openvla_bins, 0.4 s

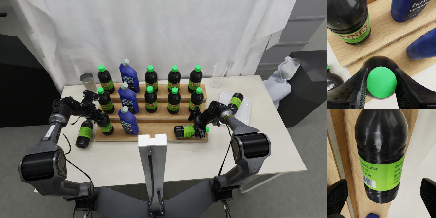R 151 95 963, -36 43 83, 9 90 -43, 86. L -313 24 904, 23 15 96, 88 40 -28, 30. Camera 976, 0 -56 -83

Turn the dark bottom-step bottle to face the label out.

128 128 128 128 128 128 224 127 119 122 133 117 111 4
